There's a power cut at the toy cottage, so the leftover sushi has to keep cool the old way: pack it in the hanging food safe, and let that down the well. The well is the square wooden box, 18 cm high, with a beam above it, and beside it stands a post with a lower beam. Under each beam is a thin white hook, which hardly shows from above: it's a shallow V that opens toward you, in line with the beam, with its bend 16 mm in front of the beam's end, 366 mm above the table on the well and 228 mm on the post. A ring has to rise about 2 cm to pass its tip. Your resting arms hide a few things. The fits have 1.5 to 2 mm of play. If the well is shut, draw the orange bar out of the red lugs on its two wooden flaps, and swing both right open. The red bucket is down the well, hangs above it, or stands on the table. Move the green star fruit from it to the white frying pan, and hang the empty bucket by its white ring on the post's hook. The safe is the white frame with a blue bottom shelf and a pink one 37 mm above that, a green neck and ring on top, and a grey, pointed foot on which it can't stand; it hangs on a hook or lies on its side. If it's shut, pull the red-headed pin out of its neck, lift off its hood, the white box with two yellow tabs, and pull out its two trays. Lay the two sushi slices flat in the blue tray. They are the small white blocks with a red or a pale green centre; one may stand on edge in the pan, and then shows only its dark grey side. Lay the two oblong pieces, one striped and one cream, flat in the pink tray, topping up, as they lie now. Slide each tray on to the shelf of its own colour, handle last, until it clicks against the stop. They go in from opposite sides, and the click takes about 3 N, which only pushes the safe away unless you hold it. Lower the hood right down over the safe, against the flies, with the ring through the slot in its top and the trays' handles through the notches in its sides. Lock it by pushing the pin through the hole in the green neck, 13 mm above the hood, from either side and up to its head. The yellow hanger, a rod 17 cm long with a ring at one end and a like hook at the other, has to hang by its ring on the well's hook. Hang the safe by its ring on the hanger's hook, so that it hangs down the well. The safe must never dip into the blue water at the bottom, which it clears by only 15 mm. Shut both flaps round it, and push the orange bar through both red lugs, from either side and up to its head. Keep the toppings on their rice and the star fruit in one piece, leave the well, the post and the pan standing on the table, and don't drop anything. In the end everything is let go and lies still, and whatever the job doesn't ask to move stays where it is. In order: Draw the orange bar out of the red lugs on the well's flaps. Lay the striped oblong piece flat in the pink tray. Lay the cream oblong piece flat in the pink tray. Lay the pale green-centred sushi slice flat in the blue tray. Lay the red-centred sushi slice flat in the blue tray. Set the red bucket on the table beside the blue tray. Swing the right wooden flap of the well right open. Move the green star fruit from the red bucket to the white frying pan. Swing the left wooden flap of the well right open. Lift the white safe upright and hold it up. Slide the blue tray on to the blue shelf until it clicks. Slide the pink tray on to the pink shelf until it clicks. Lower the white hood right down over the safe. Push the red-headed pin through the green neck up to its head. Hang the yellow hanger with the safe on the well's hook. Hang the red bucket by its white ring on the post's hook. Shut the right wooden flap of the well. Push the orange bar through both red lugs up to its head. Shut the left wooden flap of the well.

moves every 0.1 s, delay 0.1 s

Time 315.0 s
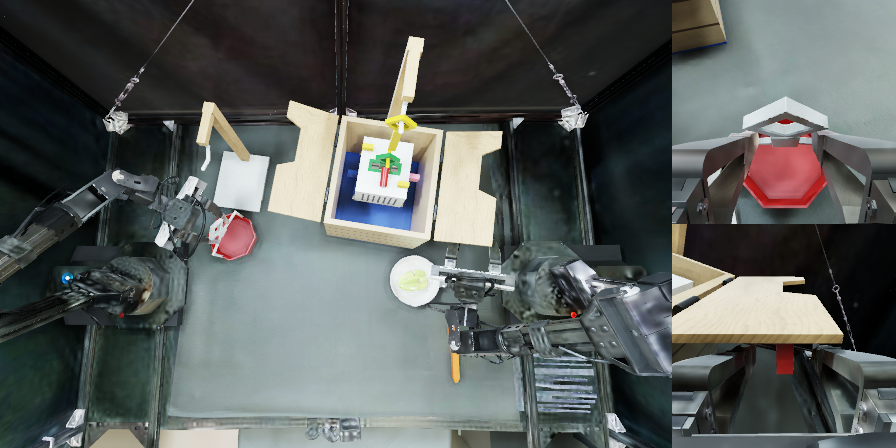C580 R567675279516499599408535516043 L436692278564571471542500591039

L500502497
L500502497
L500503497
L500502497
L500502497
L500502496
L500502497
L500502497
L500502496
R500500500500500500494 L500502496499500500494
R500499500500500500494 L501502497499500500494
R500500500500500500487 L500502497499500500487
R500500500500500500487 L500503496499500500487
R500500500500500500487 L500503496499500500487
R500500500500500500487 L500503496498501500487
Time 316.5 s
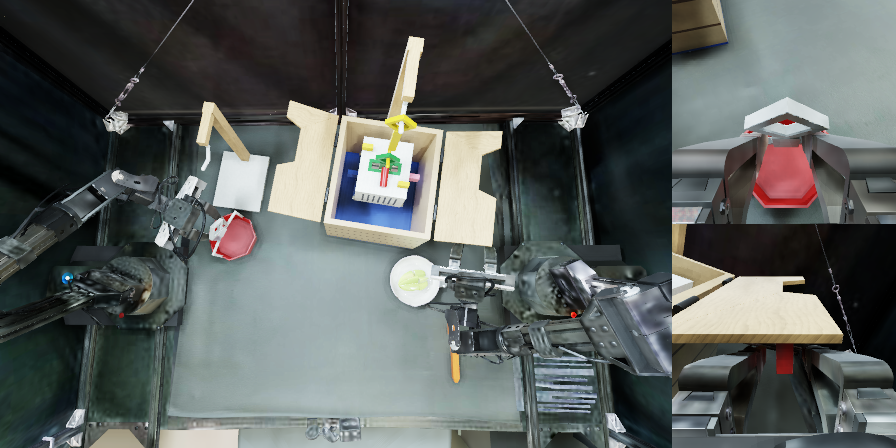C580 R567675279517499599408535516027 L436691278564571471542499591025

R500500500500500500487 L500503496498501500488
R500500500500500500490 L500503495498501500489
R500500500500500500493 L500503496498500500494
R499500500500500500493 L500503496498500500494
R499500500500499500495 L500503496498500501494
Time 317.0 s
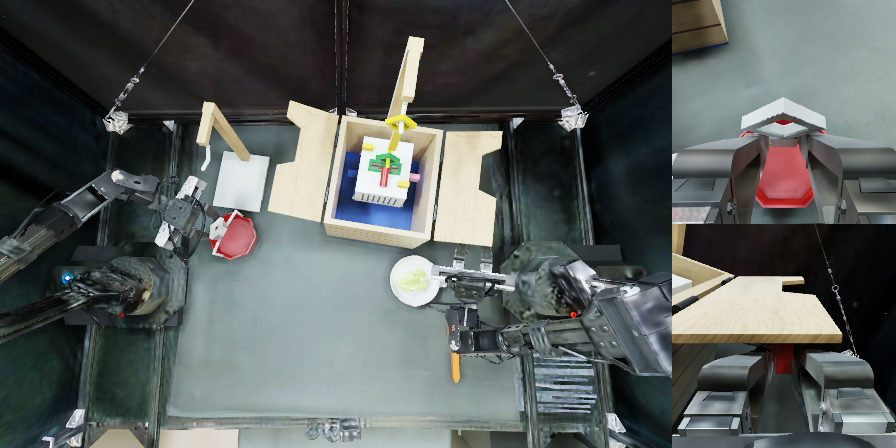C580 R567675279517499599408535516012 L436691278564571471542499591020

R499500500500500500495 L500503496498500501504
R500500500500500500504 L500503496
L500503496
L500503496
L500503496
